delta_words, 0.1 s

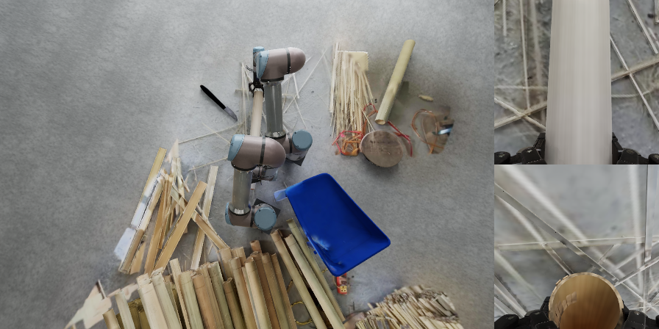R 82 1602 767, 2 71 -70, 99 -12 -10, 67. L 40 1601 328, 14 98 16, 99 -12 -10, 66. Camera 1648, 0 99 17, 100 0 0

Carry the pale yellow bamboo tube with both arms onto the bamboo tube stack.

R left 21 up 61 away 5 tipaway 0 close 39 L left 20 up 61 away 5 tipaway 0 close 41
